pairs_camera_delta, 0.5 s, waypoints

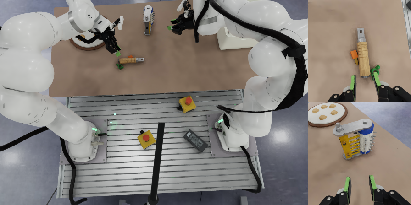R 94 -420 1155, -71 -13 69, 42 -87 27, 40. L -192 -273 1139, 44 53 73, 9 78 -62, 40. Camera 1083, -1 -29 -96

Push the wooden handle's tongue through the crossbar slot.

R: position x=+0 y=+0 z=+0 grip=-1 | L: position x=+3 y=+9 z=+9 rotation rx=+0.5 ry=+0.7 rz=+0.5
